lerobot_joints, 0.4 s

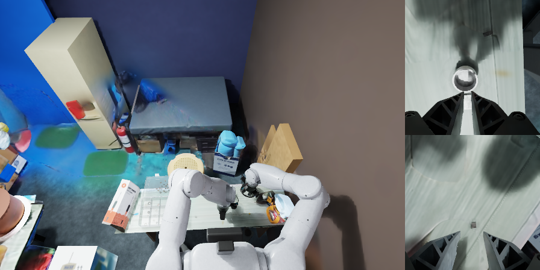R joints 14 -50 -51 -89 22 5 49, 418 -221 53, 0 3 -100, 86 51 2, 23. L joints 157 102 -126 -95 -99 32 -14, 308 -47 48, -1 0 -100, -99 12 1, 7. Camera -84 77 1257, 63 -2 -78, -4 -100 0
{"right_j1.pos": 14.1, "right_j2.pos": -50.4, "right_j3.pos": -50.6, "right_j4.pos": -88.8, "right_j5.pos": 22.1, "right_j6.pos": 5.0, "right_j7.pos": 48.6, "right_grip.pos": 28, "left_j1.pos": 157.1, "left_j2.pos": 102.3, "left_j3.pos": -125.9, "left_j4.pos": -95.0, "left_j5.pos": -99.5, "left_j6.pos": 32.2, "left_j7.pos": -13.5, "left_grip.pos": 8}

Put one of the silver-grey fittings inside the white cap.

{"right_j1.pos": 14.5, "right_j2.pos": -51.2, "right_j3.pos": -51.0, "right_j4.pos": -88.3, "right_j5.pos": 21.0, "right_j6.pos": 3.9, "right_j7.pos": 49.3, "right_grip.pos": 28, "left_j1.pos": 157.6, "left_j2.pos": 101.7, "left_j3.pos": -128.1, "left_j4.pos": -94.3, "left_j5.pos": -97.0, "left_j6.pos": 34.4, "left_j7.pos": -14.5, "left_grip.pos": 0}
